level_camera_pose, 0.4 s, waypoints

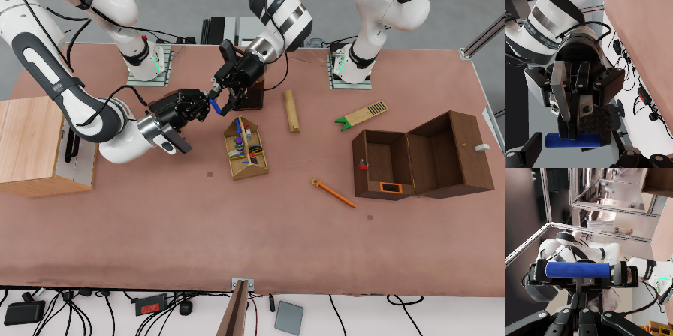R -110 534 411, 86 -18 47, 23 97 -5, 5. L -100 533 366, -62 11 -77, 23 97 -4, 78. Camera 936, 0 95 32, 100 0 0
R472634353586482547523597495005 L475633342438511423523597496078

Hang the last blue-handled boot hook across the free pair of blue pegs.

R472634352587482547523597495000 L486631353438511422523597496077
